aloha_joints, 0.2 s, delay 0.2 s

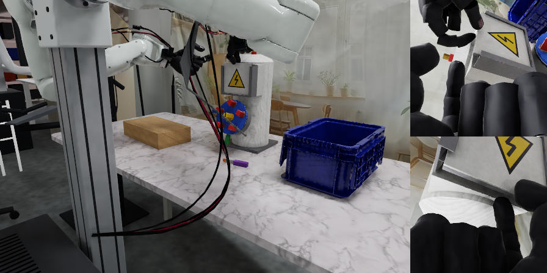R joints -26 -53 26 -102 -35 25 38, 551 -20 339, 2 46 -89, -100 -6 -6, 11, tips -8 -148 191, 0 -157 183, -30 -138 94, -13 -136 83, 2 -128 80. L joints 77 -57 -74 -111 -56 38 6, 512 81 367, 22 -83 50, 65 -25 -71, 20, tips -30 153 183, -20 169 179, -29 139 86, -18 136 76, 1 130 70. Camera -291 -662 371, 70 65 -29, 68 -73 0
[1.338, -0.998, -1.291, -1.932, -0.974, 0.663, 0.111, 0.21, -0.030, 0.153, 0.183, -0.020, 0.169, 0.179, -0.029, 0.139, 0.086, -0.018, 0.136, 0.076, 0.001, 0.130, 0.070, -0.454, -0.930, 0.462, -1.786, -0.611, 0.429, 0.655, 0.12, -0.008, -0.148, 0.191, 0.000, -0.157, 0.183, -0.030, -0.138, 0.094, -0.013, -0.136, 0.083, 0.002, -0.128, 0.080]

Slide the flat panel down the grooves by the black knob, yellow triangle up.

[1.338, -0.998, -1.291, -1.932, -0.974, 0.663, 0.111, 0.25, -0.030, 0.153, 0.183, -0.019, 0.169, 0.178, -0.029, 0.139, 0.086, -0.018, 0.136, 0.076, 0.001, 0.130, 0.070, -0.394, -0.932, 0.493, -1.800, -0.586, 0.430, 0.734, 0.15, -0.008, -0.148, 0.191, 0.000, -0.156, 0.182, -0.030, -0.138, 0.094, -0.013, -0.136, 0.083, 0.002, -0.128, 0.080]
